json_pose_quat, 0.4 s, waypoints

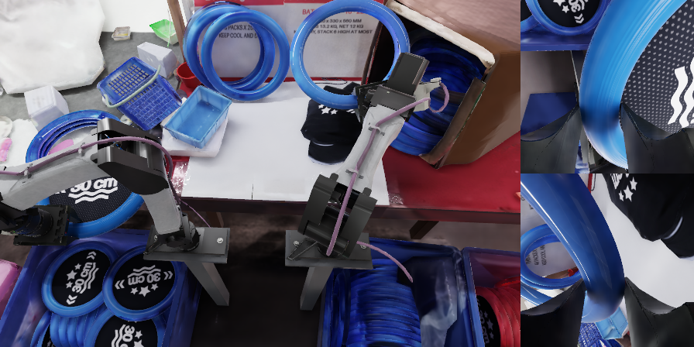R 299 -249 259, 77 -3 -63, -62 -22 -75, 37. L -35 433 159, 25 21 -95, 96 4 26, 37. Camera -313 -55 872, 53 6 -84, 5 -100 -4
{"right": {"position": [0.299, -0.249, 0.259], "rotation": [0.258, -0.701, 0.570, -0.342], "gripper": 0.037}, "left": {"position": [-0.035, 0.433, 0.159], "rotation": [0.021, 0.675, 0.719, 0.165], "gripper": 0.037}}

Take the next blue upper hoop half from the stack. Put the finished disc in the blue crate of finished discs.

{"right": {"position": [0.304, -0.237, 0.263], "rotation": [0.263, -0.745, 0.482, -0.378], "gripper": 0.000}, "left": {"position": [-0.087, 0.460, 0.149], "rotation": [0.024, 0.643, 0.746, 0.173], "gripper": 0.000}}
